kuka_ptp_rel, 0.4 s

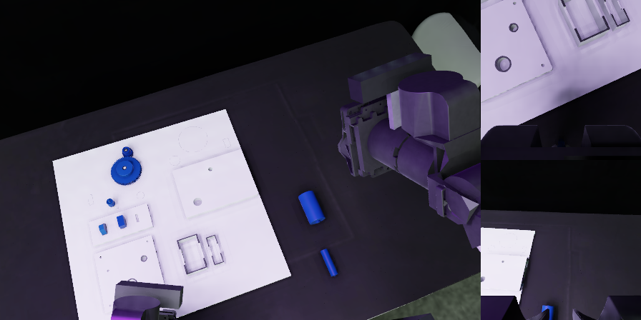R joints 0 72 73 -41 0 0, 340 -248 230, 76 1 -65, 0 -100 0, 28. L joints -29 72 39 -35 0 0, 198 142 31, 33 -18 -93, -48 -88 0, 9. Camera 157 10 761, 39 -16 -91, -40 -92 -1

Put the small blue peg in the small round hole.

L: PTP_REL {A1 2.71, A2 4.83, A3 9.90, A4 -4.40, A5 0.71, A6 1.07}
L: GRIP(0.0)
